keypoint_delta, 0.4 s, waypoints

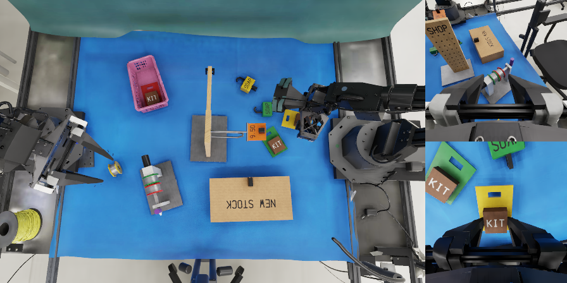R 275 726 203, 2 100 2, 29 -2 96, 37. L -227 523 44, 83 44 -34, -37 -1 -93, 43. Camera 771, 1 98 19, 100 -1 0

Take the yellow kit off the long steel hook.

R499507500503500511496500490 L500500500502500504498500496
